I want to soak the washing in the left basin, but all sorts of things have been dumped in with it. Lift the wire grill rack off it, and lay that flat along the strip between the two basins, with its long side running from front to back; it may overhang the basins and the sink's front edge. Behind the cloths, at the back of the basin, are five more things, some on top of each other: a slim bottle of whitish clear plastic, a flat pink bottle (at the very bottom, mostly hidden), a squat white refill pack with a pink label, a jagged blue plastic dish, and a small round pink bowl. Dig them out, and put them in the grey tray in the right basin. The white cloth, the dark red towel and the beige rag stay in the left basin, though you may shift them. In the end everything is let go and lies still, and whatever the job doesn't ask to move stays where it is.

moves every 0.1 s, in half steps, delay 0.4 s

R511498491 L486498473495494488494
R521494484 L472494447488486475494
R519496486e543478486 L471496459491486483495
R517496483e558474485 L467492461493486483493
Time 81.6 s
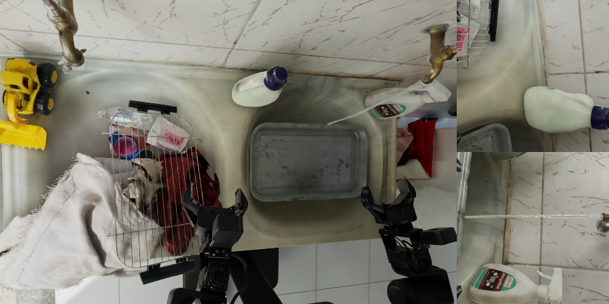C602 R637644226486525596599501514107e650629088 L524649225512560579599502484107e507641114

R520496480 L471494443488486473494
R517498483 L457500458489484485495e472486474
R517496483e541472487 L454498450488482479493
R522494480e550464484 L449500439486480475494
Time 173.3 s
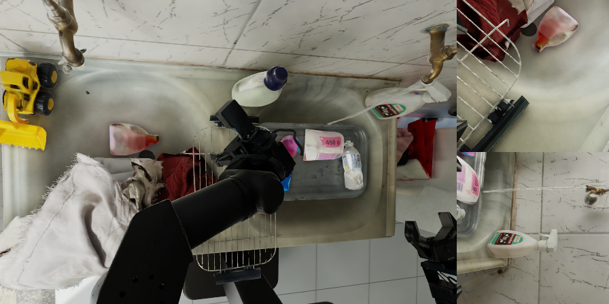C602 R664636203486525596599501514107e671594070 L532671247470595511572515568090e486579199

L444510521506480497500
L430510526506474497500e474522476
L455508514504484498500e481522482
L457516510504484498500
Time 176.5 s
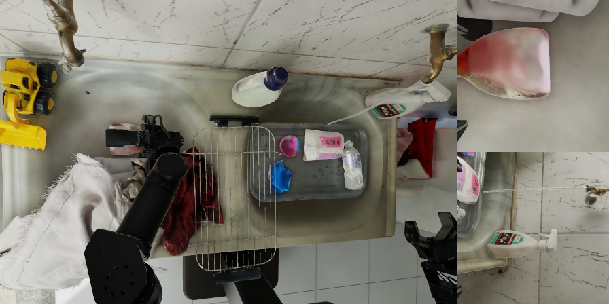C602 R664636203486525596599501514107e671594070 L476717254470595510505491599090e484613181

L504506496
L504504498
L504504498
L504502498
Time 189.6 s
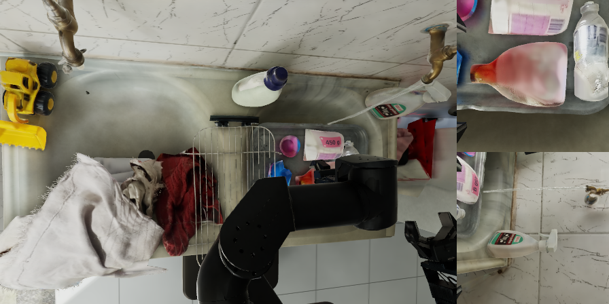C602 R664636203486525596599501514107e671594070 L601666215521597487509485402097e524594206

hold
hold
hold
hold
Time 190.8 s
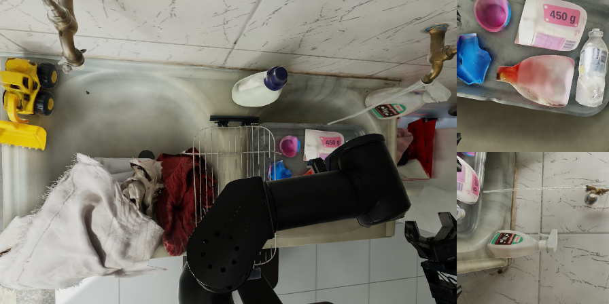C602 R664636203486525596599501514107e671594070 L595656217522597490518486403107e518589207

hold
hold
hold
hold
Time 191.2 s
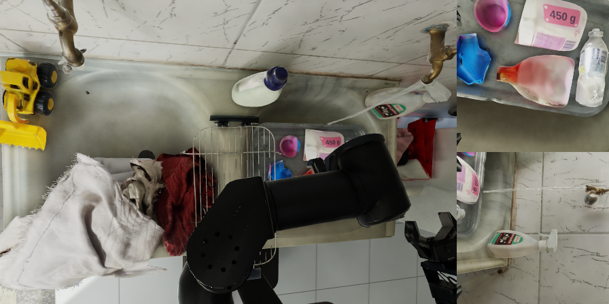C602 R664636203486525596599501514107e671594070 L595656217522597490518486403107e517589207

done
